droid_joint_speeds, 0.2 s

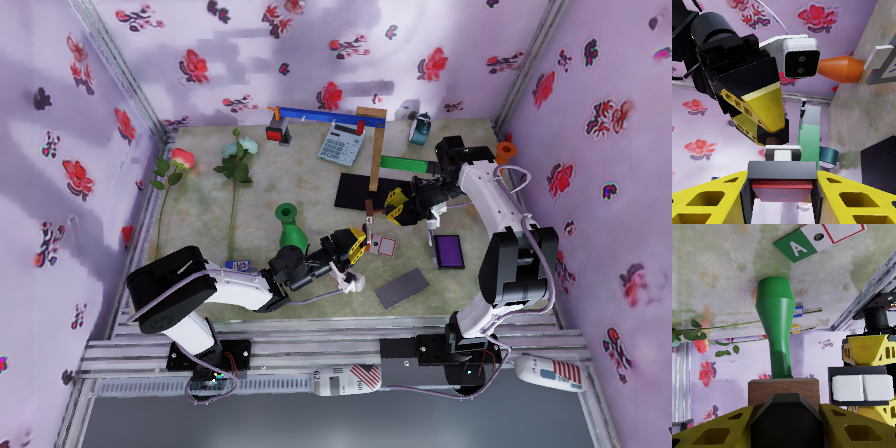R joints 5 91 77 -72 -54 99, 279 -146 207, -3 81 -59, -100 1 6, 30. L joints -62 92 28 67 0 84, 210 -72 193, 49 -87 4, -7 -9 -99, 29. Camera -188 -22 942, 51 1 -86, -2 -100 -2

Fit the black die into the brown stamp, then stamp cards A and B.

[0.00, 0.00, 0.00, 0.00, 0.00, 0.00, 0.80, 0.01, 0.02, 0.01, 0.03, 0.03, 0.00, 0.80]
